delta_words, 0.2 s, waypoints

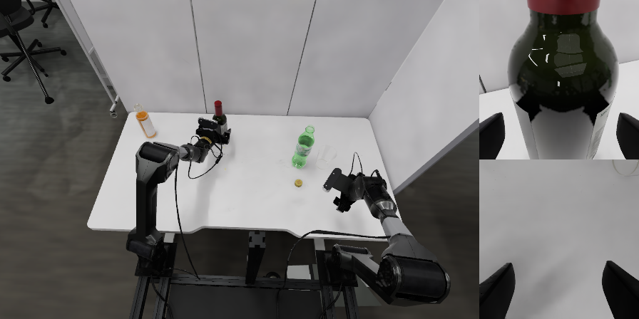R 359 807 387, 5 94 35, 57 -32 76, 69. L -92 842 717, 33 36 87, 93 0 -36, 89. Camera 937, 0 84 55, 100 0 0

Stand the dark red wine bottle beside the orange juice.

R down 1 near 1 tipaway 0 open 1 L right 4 down 2 away 12 tipaway 0 close 43
